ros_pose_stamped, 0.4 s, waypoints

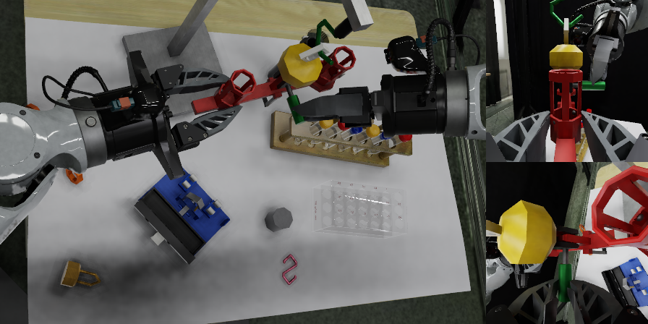R 355 -139 322, 14 80 -59, 15 -60 -78, 13. L 381 -46 300, 27 -96 0, -96 -27 0, 29. Camera 149 203 924, 22 -38 -90, -10 -93 37
right_pose: {position: {x: 0.3548, y: -0.1387, z: 0.3225}, orientation: {x: -0.890, y: -0.038, z: -0.095, w: 0.444}}
right_gripper: {position: 0.0130}
left_pose: {position: {x: 0.3814, y: -0.0459, z: 0.3005}, orientation: {x: 0.563, y: -0.429, z: 0.562, w: 0.427}}
left_gripper: {position: 0.0290}

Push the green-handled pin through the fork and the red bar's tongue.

right_pose: {position: {x: 0.3612, y: -0.1354, z: 0.3225}, orientation: {x: -0.890, y: -0.038, z: -0.095, w: 0.445}}
right_gripper: {position: 0.0000}
left_pose: {position: {x: 0.3810, y: -0.0460, z: 0.3009}, orientation: {x: 0.563, y: -0.429, z: 0.561, w: 0.429}}
left_gripper: {position: 0.0005}
